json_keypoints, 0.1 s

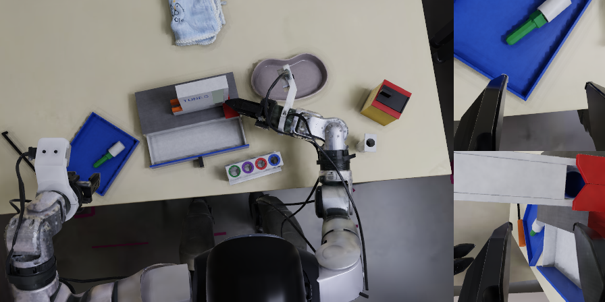R 335 5 98, 38 91 -18, 8 -23 -97, 34. L 204 302 142, 44 -10 -89, -13 -99 5, 46. Camera 114 31 921, 15 -1 -99, -7 -100 0
{"right": {"points": [290.1, -104.0, 119.5, 333.0, 11.1, 123.7, 337.4, -1.2, 71.5]}, "left": {"points": [150.4, 313.5, 248.4, 199.4, 269.2, 143.0, 207.8, 334.1, 140.0]}}

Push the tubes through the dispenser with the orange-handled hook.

{"right": {"points": [290.0, -104.0, 119.4, 332.9, 11.2, 123.9, 337.3, -1.0, 71.6]}, "left": {"points": [152.2, 333.5, 226.5, 204.8, 298.5, 119.3, 200.5, 363.8, 115.9]}}
